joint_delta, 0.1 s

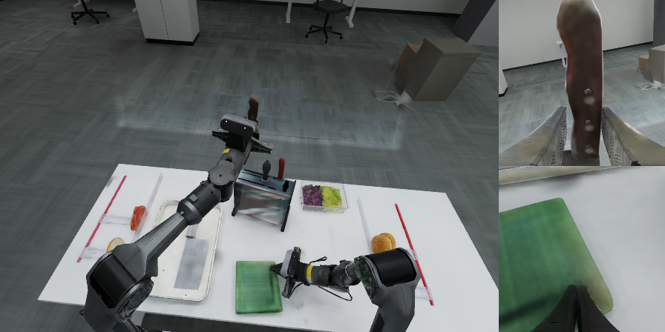R joints 15 110 -24 -61 -53 7, 241 -70 36, 26 78 -56, 95 -30 1, 0. L joints -34 97 -96 -87 -21 91, 480 42 472, 97 -24 4, -24 -97 -9, 26. Camera -57 24 897, 66 2 -75, 6 -100 3

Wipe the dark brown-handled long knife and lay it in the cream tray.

R501503501493515504500 L517415624635563287474
